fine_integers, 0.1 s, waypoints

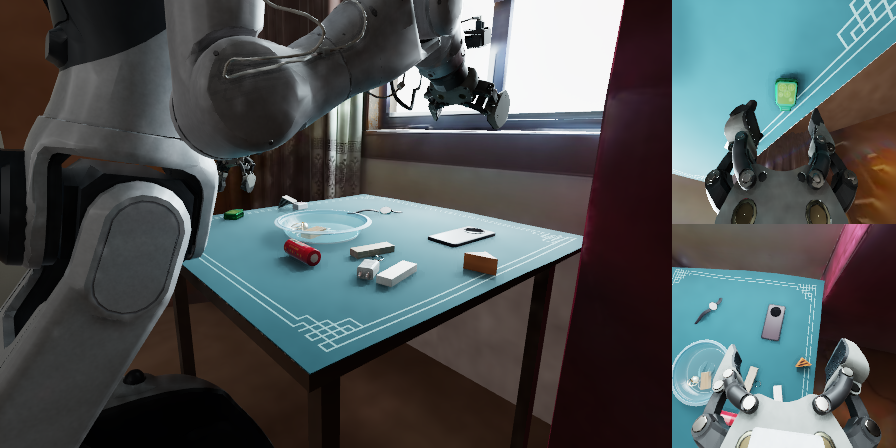R 456 -248 266, 80 12 -58, 14 -99 -2, 121. L 251 344 81, -15 -14 -98, -66 75 -1, 68. Camera -192 -656 259, 61 75 -25, 78 -63 0
45593,-24810,26590,-27249,-1737,-13926,12060,25085,34418,8074,10333,-27625,1163,6778

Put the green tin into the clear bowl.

45593,-24810,26590,-27249,-1737,-13926,12060,24935,34793,7184,10098,-27685,1075,6662
